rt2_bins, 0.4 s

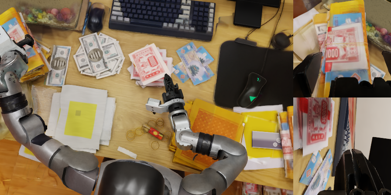R 337 -27 83, 89 38 -26, 21 15 97, 2. L 329 447 168, 59 46 -66, 65 -76 6, 81. Camera 80 -8 944, 20 4 -98, 19 -98 0

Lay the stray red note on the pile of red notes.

0 128 127 114 128 128 128 255 128 128 128 128 128 128 1
